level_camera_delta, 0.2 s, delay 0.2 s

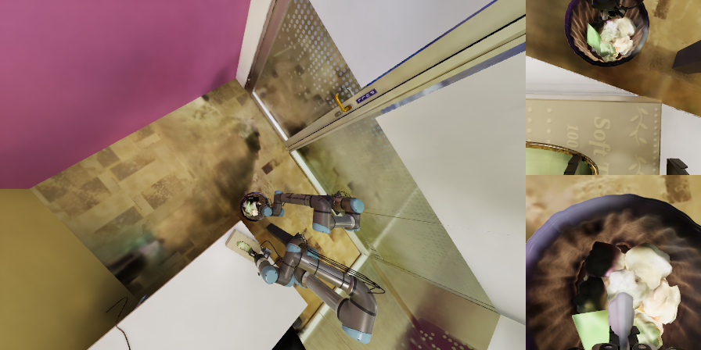R 420 1551 -186, 0 100 0, 49 0 -87, 9. L 289 1123 -447, 0 100 0, 83 0 -56, 72. Camera 1909, 29 95 9, 96 -29 0

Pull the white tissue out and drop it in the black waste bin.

R508612517500500500492 L502461498500500500500
